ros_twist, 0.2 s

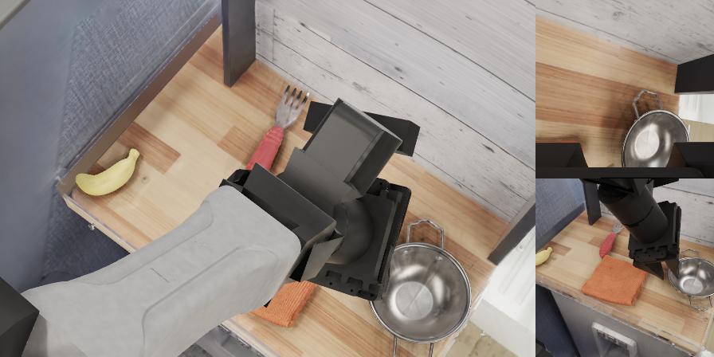R 282 -69 37, 45 -27 -85, 18 -91 38, 26. Camera 68 -111 763, 31 23 -92, 60 -80 0

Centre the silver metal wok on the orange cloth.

twist: {linear: {x: 0.017, y: -0.006, z: -0.025}, angular: {x: 0.00, y: 0.00, z: 0.00}}
gripper: {position: 0.026}
